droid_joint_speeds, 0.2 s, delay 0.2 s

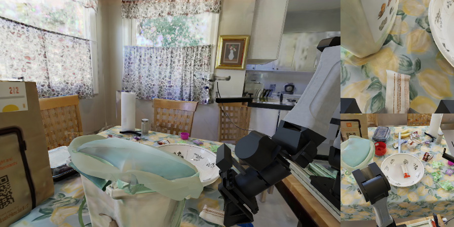R joints 20 99 32 13 18 22, 313 74 58, 63 -10 -77, -15 -99 0, 38. Camera 423 456 405, 14 -97 -22, -99 -16 5

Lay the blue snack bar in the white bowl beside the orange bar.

[0.00, 0.00, 0.00, 0.02, 0.00, 0.00, 0.54]
